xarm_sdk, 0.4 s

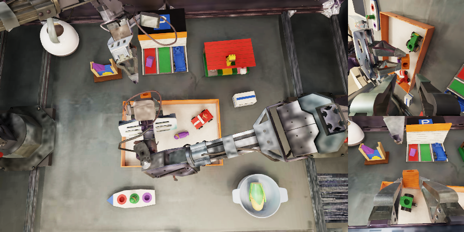R 80 66 99, 87 12 -48, 11 -99 -4, 30. L 140 89 151, -62 -31 -72, 73 12 -67, 32. Camera -108 -17 725, 22 1 -98, -4 -100 -2
right.set_servo_cartesian([79.8, 65.8, 98.8, -175.8, -61.3, 2.9])
right.set_gripper_position(404)
left.set_servo_cartesian([140.4, 89.0, 151.4, -137.1, 8.4, 107.4])
left.set_gripper_position(437)

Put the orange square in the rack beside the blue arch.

right.set_servo_cartesian([79.8, 66.5, 103.0, -174.4, -61.2, 1.6])
right.set_gripper_position(258)
left.set_servo_cartesian([128.2, 86.2, 138.7, -135.7, 7.9, 106.4])
left.set_gripper_position(450)
